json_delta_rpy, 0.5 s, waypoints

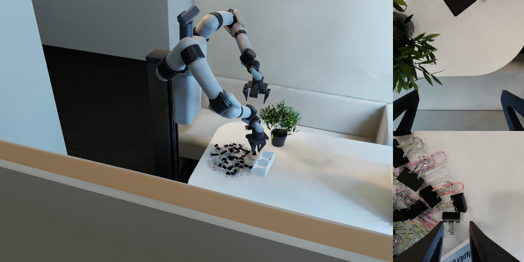R 397 22 26, 1 0 -100, 80 60 0, 27. L 341 192 224, -2 2 -100, -100 -3 2, 89. Base. Camera 643 -1595 1248, -27 78 -56, 94 33 0

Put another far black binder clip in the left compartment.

{"right": {"position": {"x": -2.0, "y": -1.7, "z": -9.3}, "rotation": {"roll": -0.1, "pitch": 0.3, "yaw": 0.0}, "grip": 0.29}, "left": {"position": {"x": -0.1, "y": 0.0, "z": -0.2}}}
